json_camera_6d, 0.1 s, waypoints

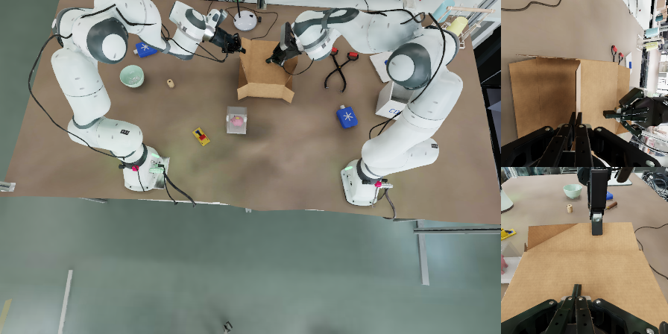R 88 -510 1213, -74 12 66, 7 -96 26, 0. L -37 -557 1214, 79 20 58, 61 -17 -77, 4. Camera 1201, 1 -26 -97
{"right": {"position": [0.088, -0.510, 1.213], "rotation": [-0.672, -0.234, -0.703, 0.069, -0.964, 0.256], "gripper": 0.000}, "left": {"position": [-0.037, -0.557, 1.214], "rotation": [0.057, -0.965, 0.255, 0.614, -0.168, -0.771], "gripper": 0.004}}

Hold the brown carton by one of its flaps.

{"right": {"position": [0.093, -0.515, 1.228], "rotation": [-0.689, -0.225, -0.689, 0.057, -0.964, 0.258], "gripper": 0.000}, "left": {"position": [-0.035, -0.572, 1.218], "rotation": [0.059, -0.965, 0.257, 0.613, -0.169, -0.772], "gripper": 0.000}}
